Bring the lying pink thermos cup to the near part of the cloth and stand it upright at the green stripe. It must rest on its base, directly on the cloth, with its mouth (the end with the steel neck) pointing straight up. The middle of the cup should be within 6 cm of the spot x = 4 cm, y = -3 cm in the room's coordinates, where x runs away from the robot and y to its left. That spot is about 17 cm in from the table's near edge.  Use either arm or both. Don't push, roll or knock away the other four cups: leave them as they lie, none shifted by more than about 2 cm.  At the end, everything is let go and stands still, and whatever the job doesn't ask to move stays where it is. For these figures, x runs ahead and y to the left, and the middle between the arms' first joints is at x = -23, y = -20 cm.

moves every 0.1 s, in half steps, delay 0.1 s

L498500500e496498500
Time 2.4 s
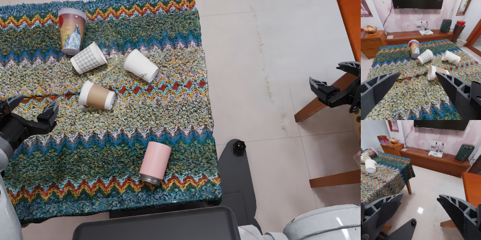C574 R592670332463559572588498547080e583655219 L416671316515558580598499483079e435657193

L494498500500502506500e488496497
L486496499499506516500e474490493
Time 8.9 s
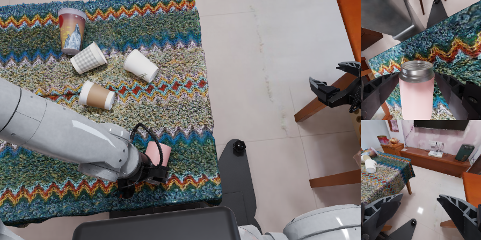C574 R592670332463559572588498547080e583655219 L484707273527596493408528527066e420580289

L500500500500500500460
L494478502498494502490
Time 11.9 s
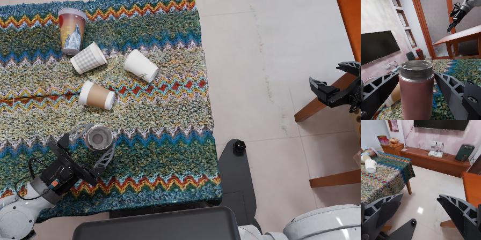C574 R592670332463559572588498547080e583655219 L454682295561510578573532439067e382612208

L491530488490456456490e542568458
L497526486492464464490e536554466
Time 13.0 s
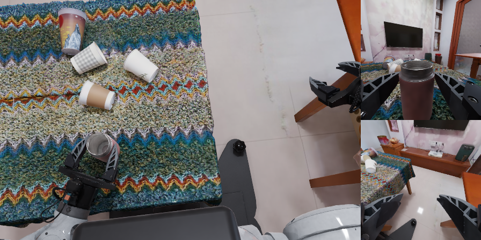C574 R592670332463559572588498547080e583655219 L452689293532501595595500468067e391627198

L502510500
L502512500
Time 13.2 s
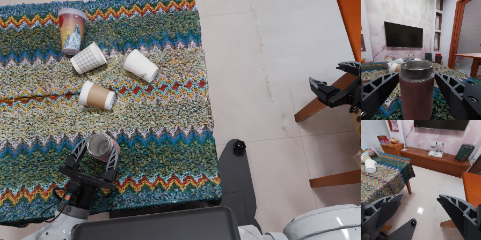C574 R592670332463559572588498547080e583655219 L452690293532501595595500468067e392628198

L500508500
L500508500
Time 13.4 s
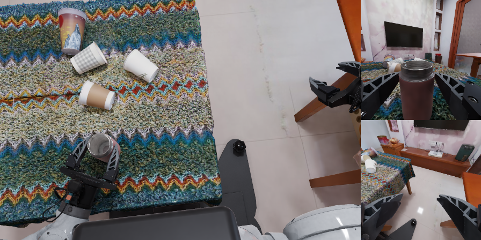C574 R592670332463559572588498547080e583655219 L452691293532501595595500468067e392629198

L500510500
L500512500
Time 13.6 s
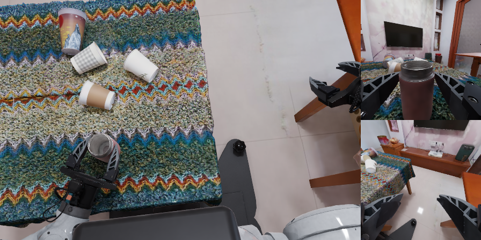C574 R592670332463559572588498547080e583655219 L452691293532500595595500468067e393629198

L500514498
L500500500500500500490
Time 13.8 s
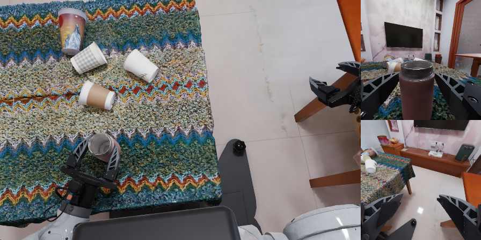C574 R592670332463559572588498547080e583655219 L452691293532499595595500468067e393630198

hold
hold
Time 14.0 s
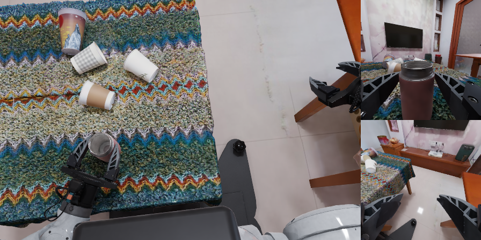C574 R592670332463559572588498547080e583655219 L452691293532499595595500468067e393630198

hold
hold
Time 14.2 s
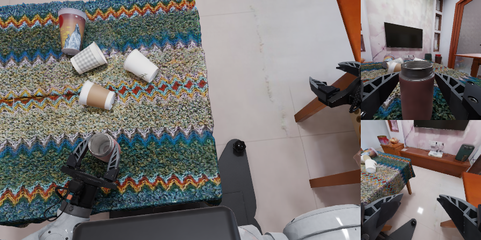C574 R592670332463559572588498547080e583655219 L452691293533499595595500467067e393630198

L500502500500500500514
L500502500500500500513
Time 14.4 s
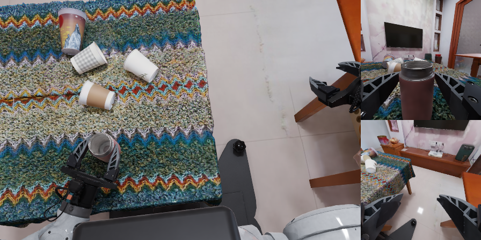C574 R592670332463559572588498547080e583655219 L452691293533499595595500467067e393630198

L500502500500500500511
hold
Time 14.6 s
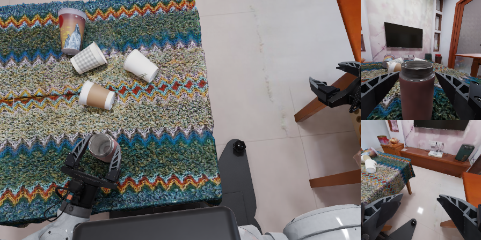C574 R592670332463559572588498547080e583655219 L452692293532499595595500468077e393630198

hold
hold
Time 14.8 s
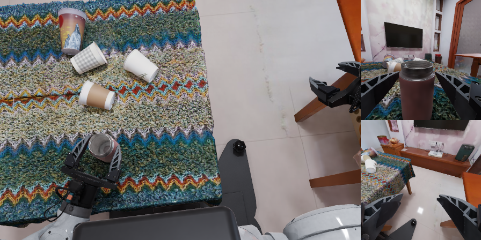C574 R592670332463559572588498547080e583655219 L452692293532499595595500468077e393630198

hold
L498482492
L495462484
L493436474
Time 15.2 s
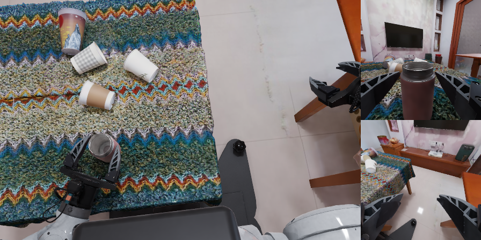C574 R592670332463559572588498547080e583655219 L451690292532499595595500468077e392628198

L490420466
L492414462
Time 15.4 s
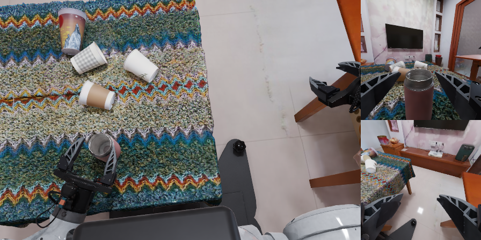C574 R592670332463559572588498547080e583655219 L450683290532499595595500468077e388622199

L494412460
L501448476
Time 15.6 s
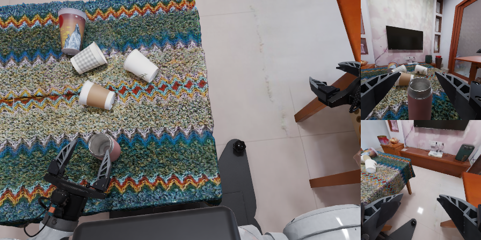C574 R592670332463559572588498547080e583655219 L448674286532499595595501468077e384613202

L507484490
hold
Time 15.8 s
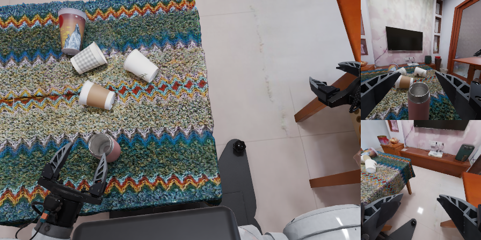C574 R592670332463559572588498547080e583655219 L449670284532499595595500468077e382608206

hold
hold
